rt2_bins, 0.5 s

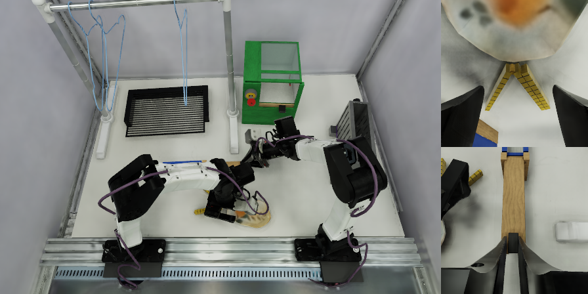R 288 -57 71, -4 93 -37, 100 4 -2, 12. L 155 45 20, -3 -3 -100, -97 26 2, 87. Camera -174 -13 980, 50 4 -87, 0 -100 -4

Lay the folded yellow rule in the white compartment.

0 128 128 128 128 128 128 255 128 128 128 129 129 128 230
